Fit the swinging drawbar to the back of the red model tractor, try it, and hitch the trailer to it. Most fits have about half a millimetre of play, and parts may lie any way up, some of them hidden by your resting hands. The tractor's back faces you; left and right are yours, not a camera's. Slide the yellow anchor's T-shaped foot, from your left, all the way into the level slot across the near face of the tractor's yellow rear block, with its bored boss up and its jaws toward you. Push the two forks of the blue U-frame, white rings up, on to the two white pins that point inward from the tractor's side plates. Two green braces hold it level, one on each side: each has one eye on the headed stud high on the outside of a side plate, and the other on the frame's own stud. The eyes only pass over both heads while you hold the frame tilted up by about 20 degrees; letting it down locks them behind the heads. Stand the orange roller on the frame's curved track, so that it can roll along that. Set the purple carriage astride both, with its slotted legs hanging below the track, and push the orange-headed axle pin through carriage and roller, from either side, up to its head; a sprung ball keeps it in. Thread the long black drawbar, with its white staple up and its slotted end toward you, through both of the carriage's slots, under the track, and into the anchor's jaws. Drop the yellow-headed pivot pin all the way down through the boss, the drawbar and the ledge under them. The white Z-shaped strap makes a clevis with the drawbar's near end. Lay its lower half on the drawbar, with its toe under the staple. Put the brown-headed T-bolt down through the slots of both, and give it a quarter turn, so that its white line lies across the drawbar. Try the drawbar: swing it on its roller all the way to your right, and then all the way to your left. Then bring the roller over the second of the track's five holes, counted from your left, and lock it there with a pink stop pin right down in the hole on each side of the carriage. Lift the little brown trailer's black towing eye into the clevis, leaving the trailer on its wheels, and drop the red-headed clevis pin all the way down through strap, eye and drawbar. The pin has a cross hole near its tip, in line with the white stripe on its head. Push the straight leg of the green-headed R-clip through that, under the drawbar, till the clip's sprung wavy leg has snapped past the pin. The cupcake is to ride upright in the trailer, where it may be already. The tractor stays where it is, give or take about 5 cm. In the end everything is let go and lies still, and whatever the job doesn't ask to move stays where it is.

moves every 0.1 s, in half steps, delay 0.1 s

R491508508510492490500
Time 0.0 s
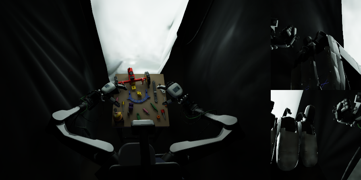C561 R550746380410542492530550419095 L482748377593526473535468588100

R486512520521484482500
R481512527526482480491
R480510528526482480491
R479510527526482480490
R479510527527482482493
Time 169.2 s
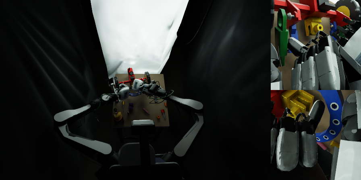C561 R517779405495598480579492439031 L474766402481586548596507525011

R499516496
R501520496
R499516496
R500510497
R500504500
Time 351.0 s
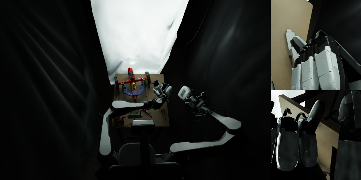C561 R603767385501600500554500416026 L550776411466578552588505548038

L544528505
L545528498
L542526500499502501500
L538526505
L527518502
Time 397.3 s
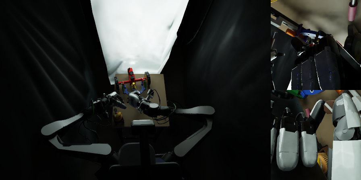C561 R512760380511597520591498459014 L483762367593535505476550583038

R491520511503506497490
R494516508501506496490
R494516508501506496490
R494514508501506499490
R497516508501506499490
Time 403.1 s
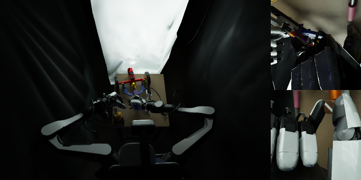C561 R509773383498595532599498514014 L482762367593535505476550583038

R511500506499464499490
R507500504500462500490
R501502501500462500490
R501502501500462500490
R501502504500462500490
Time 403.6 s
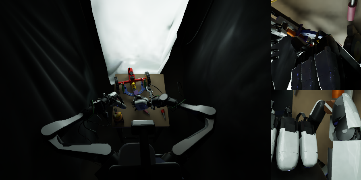C561 R510773383489595530591498542014 L482762367593535505476550583038

R503502506499462499490
R501502504499462499490
R501502504500462500490
R501502504500462500490
R500502506499462499490
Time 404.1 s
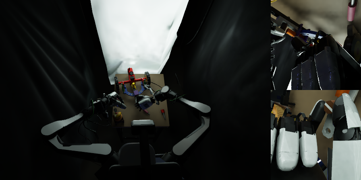C561 R510773383479595524572498569014 L482762367593535505476550583038

R500502506500462497490
R499502507501462499490
R497502506500462500490
R497502506499478499490
R494502506500494497490
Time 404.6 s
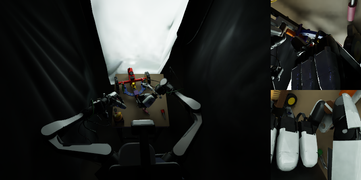C561 R511773383473595516549499587014 L482762367593535505476550583038

R496502504
hold
hold
hold
hold
hold
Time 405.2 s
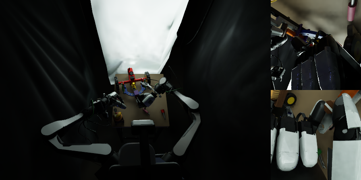C561 R510773383474595517549498587014 L482762367593535505476550583038

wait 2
R500500500
R497500500
R497500500500500500517
R499500501500500500517
R499500499500500500514
R497496497500500503508
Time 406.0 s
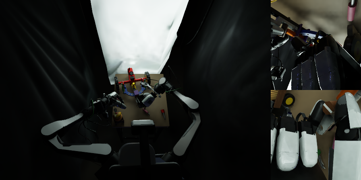C561 R510774384475595518549496587020 L482762367593535505476550583038

R497494497500500503506
R497494497499498501505
R499496499499498501505
R499496499499500501505
hold
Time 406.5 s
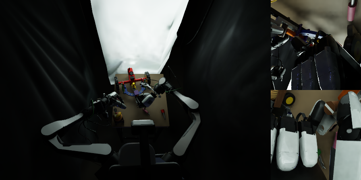C561 R510774383475595517549497587022 L482762367593535505476550583038

hold
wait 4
R503472500 L508500506508512506500
R506442497 L515500510515524513500
R525438506499508501500 L521500513518530516500
R547452513497516503500 L530496510518530513500
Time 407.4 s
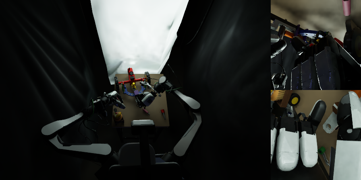C561 R510765383475595516550499586023 L482763369590544498482541589038

R572484516493524499500 L530496507517526511500
R583500516490528496500 L527498507514524511500
R573508515493524496500 L520498506511520509500
R573508512493524496500 L521498507511518509500
R576506512492528497500 L520500506514522511500
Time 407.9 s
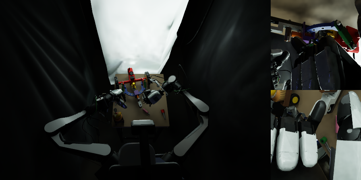C561 R525764386480597514566503575023 L486763370583555487496529596038

R566504511493524496500 L518498504511518509500
R573504512494524494500 L520498506511518509500
R576504512493526496500 L520498506514520511500
R566504511493522496500 L520498506511518509500
R572504513494524494505 L521498504511518509496
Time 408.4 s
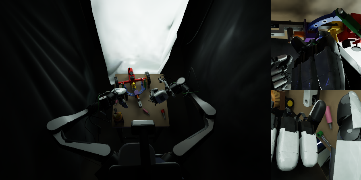C561 R541765388485598511579505561023 L488763372574565481509518598038

R575504516493528496505 L520500506514520511500
R571504515494526494500 L518498504513518510500
R578504514494526494500 L523498503513520510500
R579502515494528494500 L521498504514522511500
R569504511494522494500 L520498503511518509500
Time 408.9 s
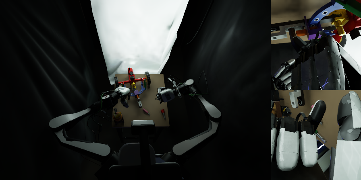C561 R555766391489599507590506543023 L491764373562575478524509597038

R573504512494524494500 L521498504511518509500
R576504512494526494500 L520500506515520513500
R566504511494524494500 L520500503513516510500
R571504512496524493500 L521500502513518510500
R575502513494526494500 L521500502514522511500
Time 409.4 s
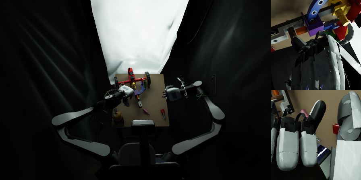C561 R571767394495600503597504524023 L493764375549584479538501593038

R566504511496522493500 L521498502511518509500
R573502512494524491505 L523498500511518509500
R576502512494528491505 L521498502515522513500
R565502512496524493500 L521498502513518510500
R541500505499512496500 L525500500513520510500
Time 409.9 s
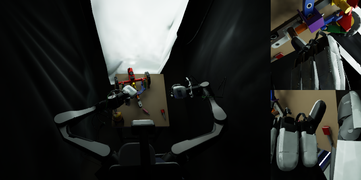C561 R585768396500600499600500506024 L496764376539590482550496586038

R516500502 L527502499517524514500
R506500500 L527502499520528517500
L528504497518528519500
L528504497518528516500
L528504500518526516500
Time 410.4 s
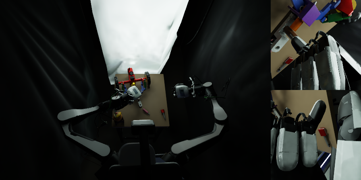C561 R588767397501600499600499503024 L500764378521597492568492573038

L525504500520526517500
L527504502520526517500
L527506499520528517500
L527504499520528517500
L525504500520526517495
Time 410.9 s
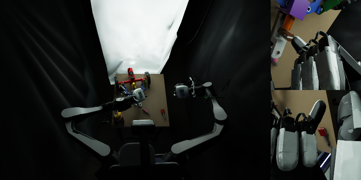C561 R588767397501600499600499504024 L504765380504600508583492555038

L524504502520524517495
L524506502518524516500
L521506502517522514500
L517506500513516510500
L516504502513516510500
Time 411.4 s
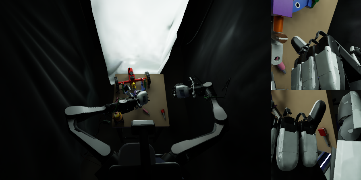C561 R588767397501600499600499504024 L508765382494597524592497538034

L517504503515518513500
L516504502513514510500
L511504497504508504500
L506502497
hold
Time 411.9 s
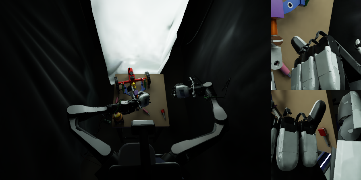C561 R588767397501600499600499504024 L510766382490594532596500530034

hold
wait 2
L504518501
L506530503
L503538500
L503532500499500501500
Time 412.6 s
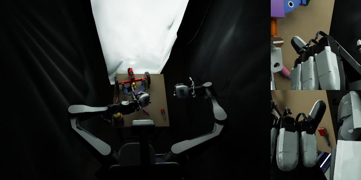C561 R588767397501600499600499504024 L510770383490594532595500530034

L503524500
L501518501
L501518501
L499518501
L499518501
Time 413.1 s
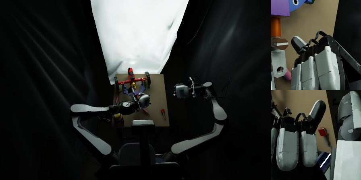C561 R588767397501600499600499504024 L511774384490594532595500530034

L499518501
L500512500
L500506500
L501502499499500501468
L500500500500500500468
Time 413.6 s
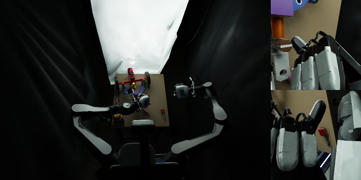C561 R588767397501600499600499504025 L510776384489594532596501530021

L500500500499500499481
L500500500500500500490
L500500500500500500490
L500500500500500500490
hold
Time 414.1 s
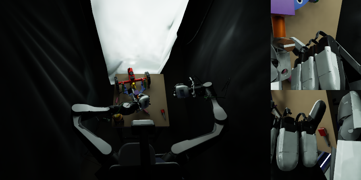C561 R588767397501600499600499504025 L511777384490594531595500530014

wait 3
L514498509500484500490
L528494517503470500490
L542494520503466500490
L546498519501466501490
L548498520501466501490
L548498523501466501490
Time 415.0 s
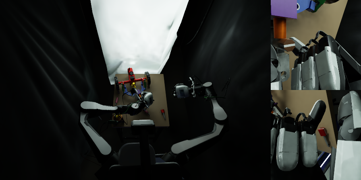C561 R588767397501600499600499504025 L517777387482595526583501555014

L546498525501466501490
L545498526501466499490
L534498514501480499490
L531498514501484501490
L527500516500480500490
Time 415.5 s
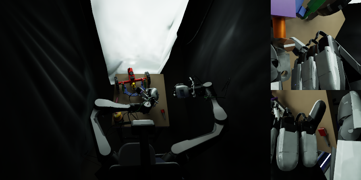C561 R588767397501600499600499504025 L524777392476595522569501573014

L521498521500478500490
L517498511501488501490
L515498510501490501490
L514498511500488500490
L513498513500486500490
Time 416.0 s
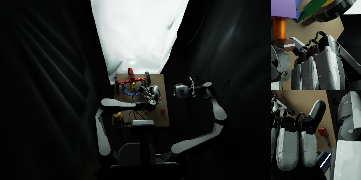C561 R588767397501600499600499504025 L527776396473594518559501581014

L511496514501486499490
L511498514500486500490
L510498510501490501490
L506498506
L504498501
